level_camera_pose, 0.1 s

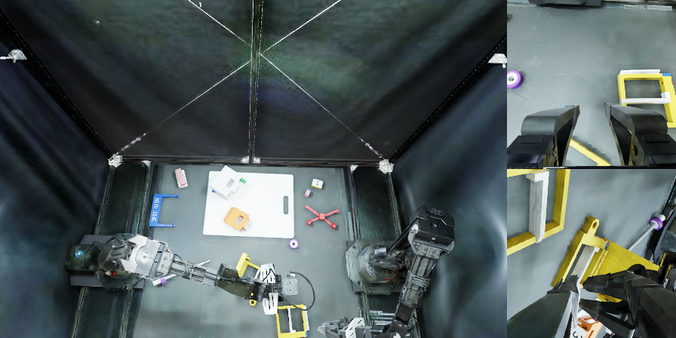R 247 1102 -36, -78 62 2, -61 -76 -21, 26. L 130 1166 83, 60 80 5, 7 1 -100, 29. Camera 1254, 2 91 42, 100 -3 0
R562776241422562502439424479026 L533791271560580505507501400029

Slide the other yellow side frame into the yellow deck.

R568774237421561495445426460025 L530798259548588503508499400030
